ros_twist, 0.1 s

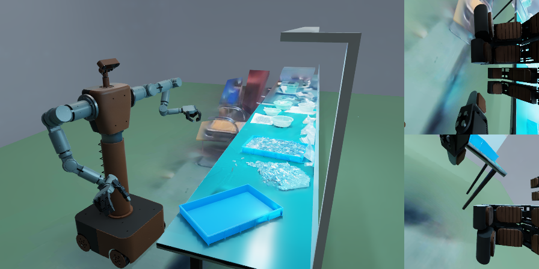R 473 -443 -15, 67 24 -70, -23 97 11, 145, tips -79 -43 124, -125 -204 92, -101 -217 86, -14 -82 62, 5 -92 53. L 253 705 90, 8 13 -99, 53 83 15, 21, tips -72 82 101, -70 110 106, -48 123 106, -12 83 61, 8 92 53. Base. Camera 1485 -1410 863, -46 82 -34, 87 48 0

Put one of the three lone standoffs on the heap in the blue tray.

right_twist: {linear: {x: 0.000, y: 0.000, z: 0.000}, angular: {x: 0.00, y: 0.00, z: 0.00}}
right_gripper: {position: 0.144}
right_thumb: {thumb_x: 0.000, thumb_y: 0.000, thumb_z: 0.000}
right_index: {index_x: 0.000, index_y: 0.000, index_z: 0.000}
right_middle: {middle_x: 0.000, middle_y: 0.000, middle_z: 0.000}
right_ring: {ring_x: 0.000, ring_y: 0.000, ring_z: 0.000}
right_little: {little_x: 0.000, little_y: 0.000, little_z: 0.000}
left_twist: {linear: {x: 0.000, y: 0.000, z: 0.000}, angular: {x: 0.00, y: 0.00, z: 0.00}}
left_gripper: {position: 0.021}
left_thumb: {thumb_x: 0.000, thumb_y: 0.000, thumb_z: 0.000}
left_index: {index_x: 0.000, index_y: 0.000, index_z: 0.000}
left_middle: {middle_x: 0.000, middle_y: 0.000, middle_z: 0.000}
left_ring: {ring_x: 0.000, ring_y: 0.000, ring_z: 0.000}
left_little: {little_x: 0.000, little_y: 0.000, little_z: 0.000}
cmd_vel: {linear: {x: 0.043, y: -0.018}, angular: {z: -0.07}}
